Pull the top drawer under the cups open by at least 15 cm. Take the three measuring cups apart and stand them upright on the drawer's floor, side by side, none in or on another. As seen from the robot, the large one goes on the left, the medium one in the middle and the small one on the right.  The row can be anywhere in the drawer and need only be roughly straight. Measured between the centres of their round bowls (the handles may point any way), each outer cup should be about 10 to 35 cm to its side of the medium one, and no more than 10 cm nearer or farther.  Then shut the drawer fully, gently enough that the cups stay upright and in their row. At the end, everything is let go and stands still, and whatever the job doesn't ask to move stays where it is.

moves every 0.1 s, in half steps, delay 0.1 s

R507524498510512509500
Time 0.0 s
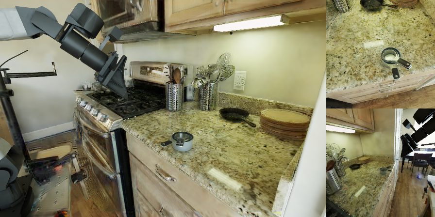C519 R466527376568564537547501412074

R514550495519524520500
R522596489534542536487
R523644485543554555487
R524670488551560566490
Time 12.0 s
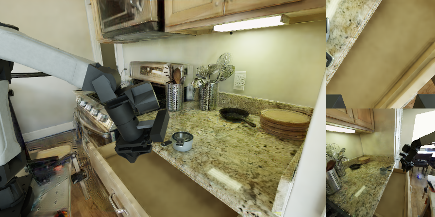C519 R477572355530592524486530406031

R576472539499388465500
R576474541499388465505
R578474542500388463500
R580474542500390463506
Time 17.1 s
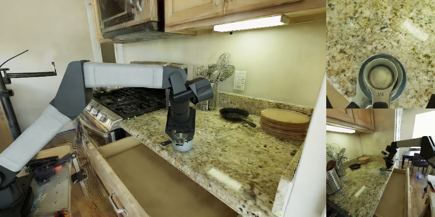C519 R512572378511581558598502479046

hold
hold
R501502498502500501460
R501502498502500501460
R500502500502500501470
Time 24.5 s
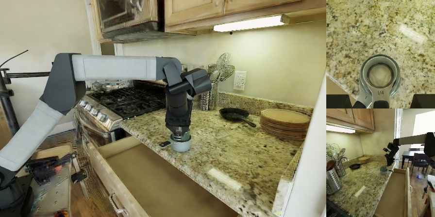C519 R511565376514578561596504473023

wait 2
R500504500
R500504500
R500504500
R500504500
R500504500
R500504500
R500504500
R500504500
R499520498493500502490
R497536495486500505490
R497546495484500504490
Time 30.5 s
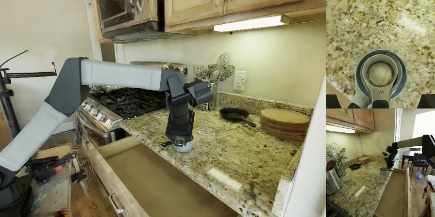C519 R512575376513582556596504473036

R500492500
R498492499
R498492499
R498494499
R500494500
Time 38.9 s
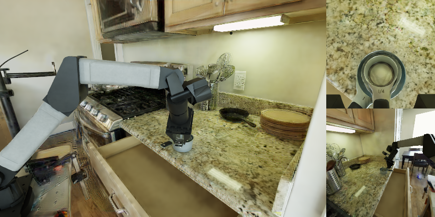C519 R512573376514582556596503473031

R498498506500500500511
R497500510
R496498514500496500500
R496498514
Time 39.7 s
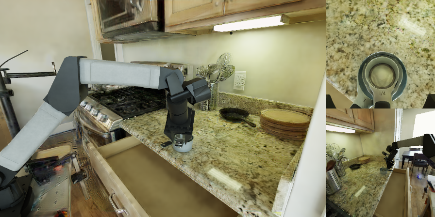C519 R511573377513582556596503473042

R498496508
R498496508
R500496506
R503496503
R504496501
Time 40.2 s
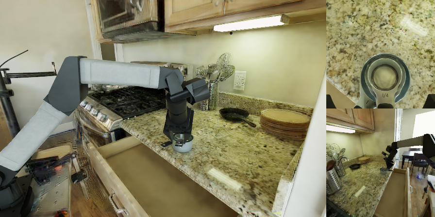C519 R510573378512582556596504474042

R504496499
R504498499
hold
hold
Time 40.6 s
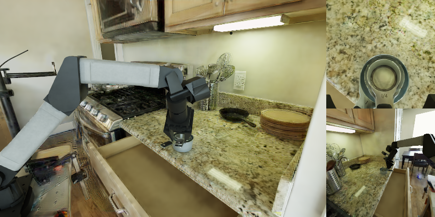C519 R511573378513582556597503474042

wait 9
R500502500500500500496
hold
hold
hold
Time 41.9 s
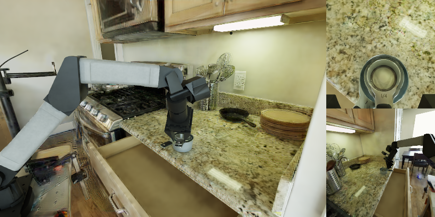C519 R511573378513582556597502474037

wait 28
R500502500
hold
hold
hold
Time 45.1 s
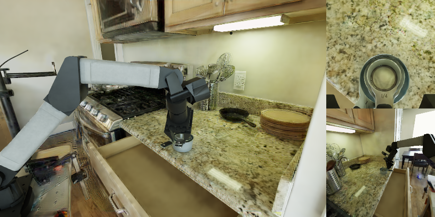C519 R511573378513582556597503474038

hold
hold
R500500500500502500463
R500500500500500500463
R498500499499502502477
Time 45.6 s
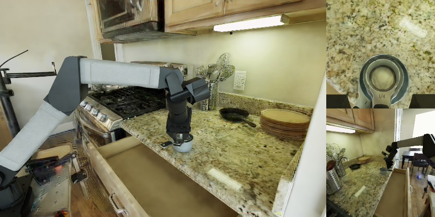C519 R511573378513582556597502474024

R498500499499502502478
R498500499499502502478
R498500499499500502478
R499500498
R501498498
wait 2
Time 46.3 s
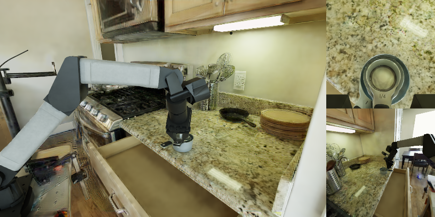C519 R510573378512582556597503474023

R506500502
R508500502
R508500502
R506502500
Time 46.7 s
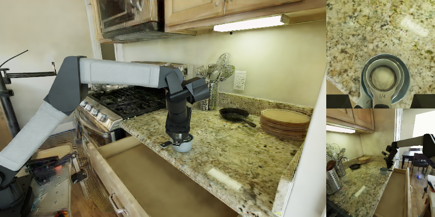C519 R510573378512582556597503474023

R502504501
R500506500
R500506500
hold
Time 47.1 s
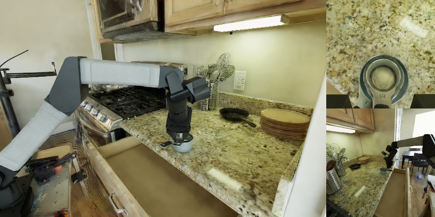C519 R511573378512582556597503474023

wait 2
R500478500505500497490
R502456499510502494490
R502440501514500494490
R502424501517500492490
R501430502515500492490
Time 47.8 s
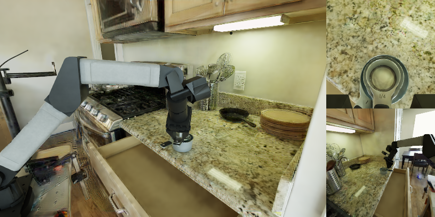C519 R511571378512581558597504474023

R501446502512500493490
R497458503510500494490
R496458505508500494490
R497460503508500494490
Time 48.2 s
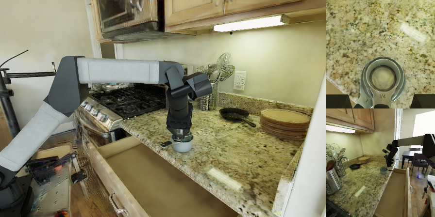C519 R511568378513579560596504474023

R498460501506500493490
R498462501506500493490
R498464499504500493490
R498472501
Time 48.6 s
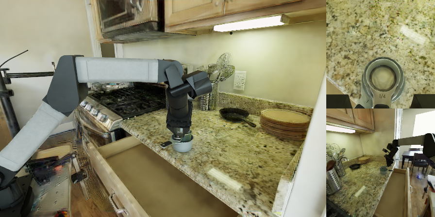C519 R511567378513578561597504474023

R498488501
R498504499
R500514500
R500514500
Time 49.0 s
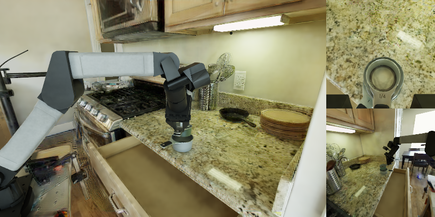C519 R511562378516576563597501474023

R500514500
R500514500
R500514500
R500514500
R500512500
R500512500
R498526499493500504490
R498542499488500507490
R499552498485500508490
R499560498483500510490
R498556501488498507490
R499544504491498504490
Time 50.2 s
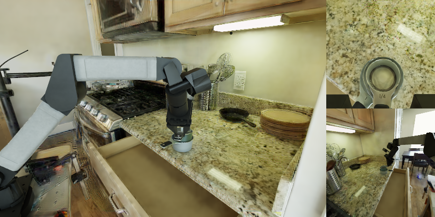C519 R512567377515580558596502473023

R499534504495498503490
R497528503
R496524505
R495522505
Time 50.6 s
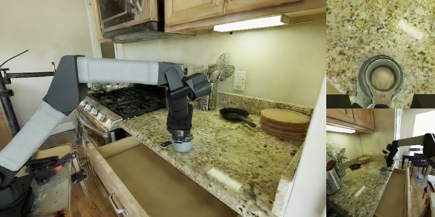C519 R512570377514581557596502473023

R496518505497498503517
R495518505497498503517
R496516505497498503516
R496516505
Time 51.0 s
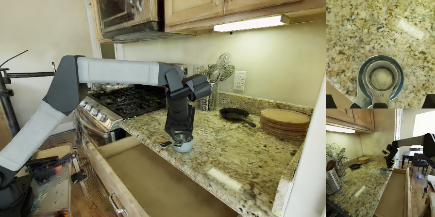C519 R512570377514581557596502473040

R496516505
R498514501
R498512499
R501508496
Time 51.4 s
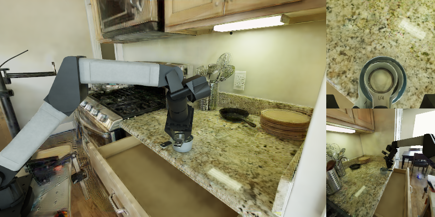C519 R511571378513581557597503474038

hold
hold
hold
R500496500
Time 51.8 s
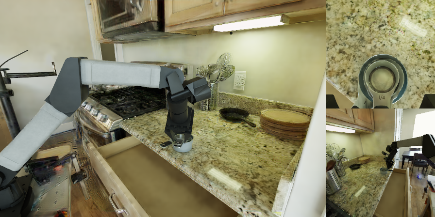C519 R511573377512582556596503474038

R502496501
R502496501
R502496501
R502496499
R502496499
R502496501
R502496501
R502496501
R502496501
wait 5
R500500500
hold
hold
R500500500500500500462
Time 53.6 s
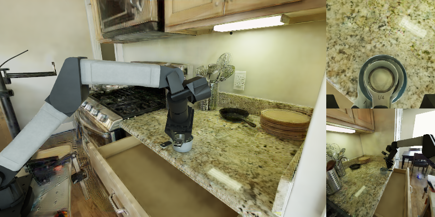C519 R511572377513582556597503474038

R500500500500500500462
R500502500500500500477
R500502500500500500479
R498502499500500500479
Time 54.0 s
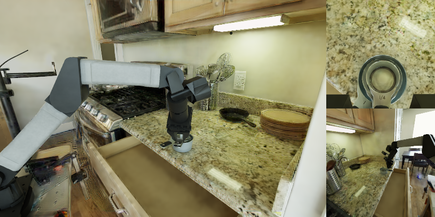C519 R511572377513582556597503474022

R498502499500500500479
hold
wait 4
R496502499
hold
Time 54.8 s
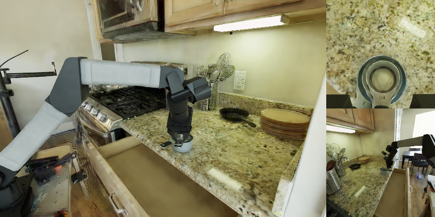C519 R512573378513581556597503474022

R497500497
R497500497
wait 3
R499490498
R499482498502502499490
R501472498505502497490
R501462498509500498490
R499454502509500496490
R508446502512500493490
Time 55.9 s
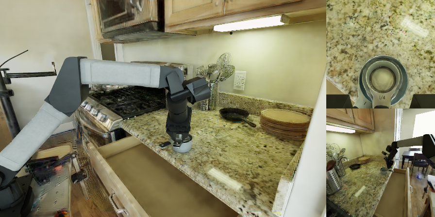C519 R510573378511582557597505475022

R514446502511500489490
R515448504511500489490
R517450505510500486490
R517450505508500486490
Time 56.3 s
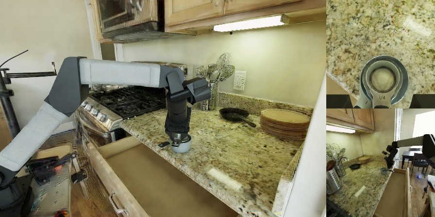C519 R509572377509581558596507474022

R517450505508500488490
R517450505508500488490
R517452505508500488490
R512466503506500491490
